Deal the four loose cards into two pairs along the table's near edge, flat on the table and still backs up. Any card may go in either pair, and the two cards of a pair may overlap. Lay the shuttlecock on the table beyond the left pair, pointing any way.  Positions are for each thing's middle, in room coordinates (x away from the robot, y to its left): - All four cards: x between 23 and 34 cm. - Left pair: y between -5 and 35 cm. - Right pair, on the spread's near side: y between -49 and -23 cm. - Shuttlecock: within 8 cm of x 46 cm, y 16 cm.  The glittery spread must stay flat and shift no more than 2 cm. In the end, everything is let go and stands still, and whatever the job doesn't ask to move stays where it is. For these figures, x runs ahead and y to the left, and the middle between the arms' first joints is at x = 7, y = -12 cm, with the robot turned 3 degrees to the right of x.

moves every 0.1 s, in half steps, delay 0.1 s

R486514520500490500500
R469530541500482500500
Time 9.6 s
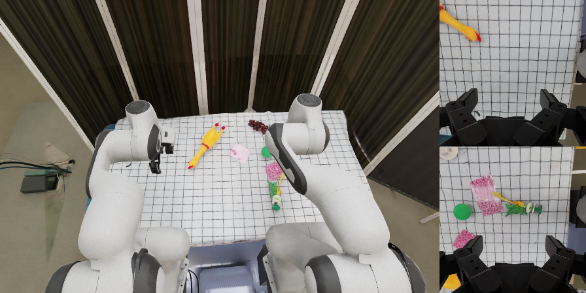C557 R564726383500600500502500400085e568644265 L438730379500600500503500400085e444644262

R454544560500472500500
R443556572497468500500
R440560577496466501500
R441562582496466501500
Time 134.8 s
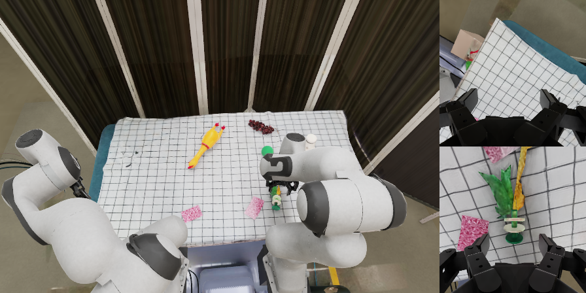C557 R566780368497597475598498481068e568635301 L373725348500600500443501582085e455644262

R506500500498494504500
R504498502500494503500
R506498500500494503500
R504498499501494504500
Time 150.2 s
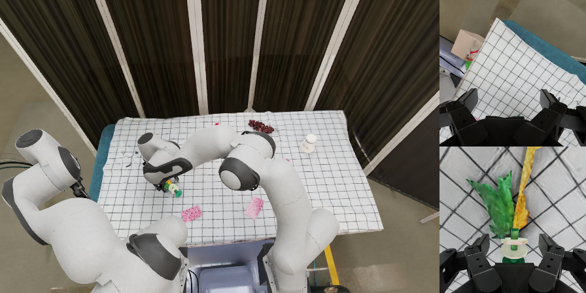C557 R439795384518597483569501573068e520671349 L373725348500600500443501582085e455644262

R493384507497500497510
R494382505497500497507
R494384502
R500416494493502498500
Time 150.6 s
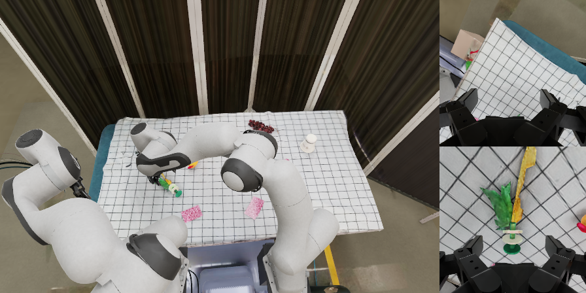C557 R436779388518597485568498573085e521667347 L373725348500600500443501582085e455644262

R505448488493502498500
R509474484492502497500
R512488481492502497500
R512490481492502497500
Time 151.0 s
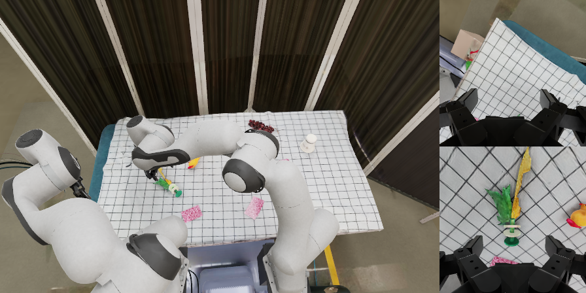C557 R435772389518597486568498573085e522665346 L373725348500600500443501582085e455644262

R511490482493502498500
R511490482493502498500
R511490482493502498500
R511490482493502498500
R511490482493502498500
R511490485493502498500
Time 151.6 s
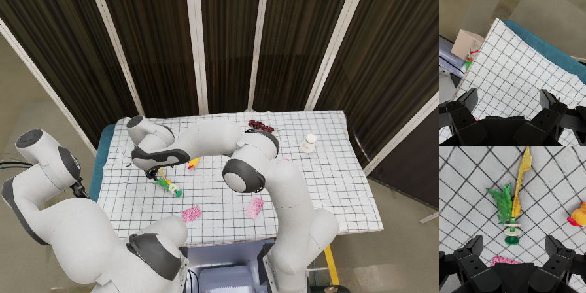C557 R435772388518597484568499573085e522665346 L373725348500600500443501582085e455644262

R509490489
R509490495
R507490499
R507490499
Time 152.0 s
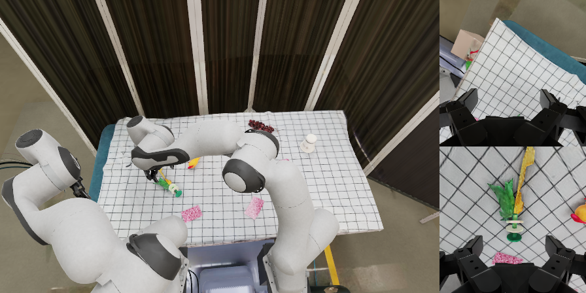C557 R435772387519597482569500572085e522665346 L373725348500600500443501582085e455644262

R507490499
R507490499
R507490499
R507492499
R506492500
R504496499
R503498497
R503500497
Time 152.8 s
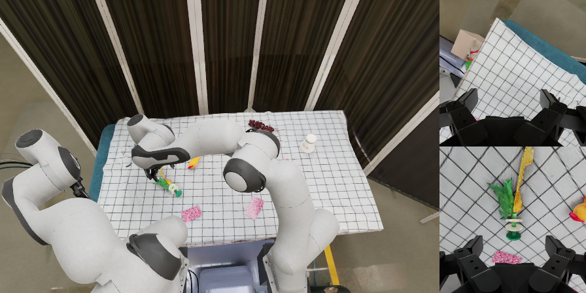C557 R436771387519597482569500572085e522665346 L373725348500600500443501582085e455644262

R503500497
R503500497
R503500497
R503500497
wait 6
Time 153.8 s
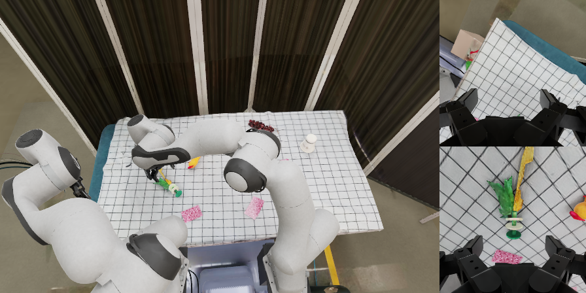C557 R436771387519596482569500572085e523665346 L373725348500600500443501582085e455644262

hold
hold
hold
hold
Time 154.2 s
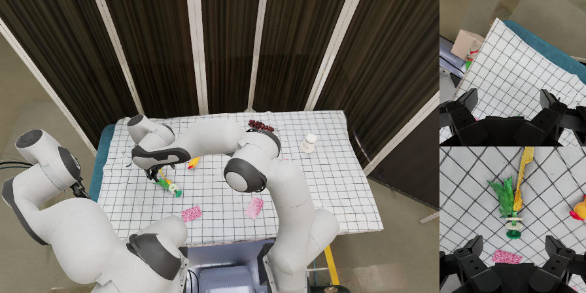C557 R436771387519596482569500572085e523665346 L373725348500600500443501582085e455644262

done
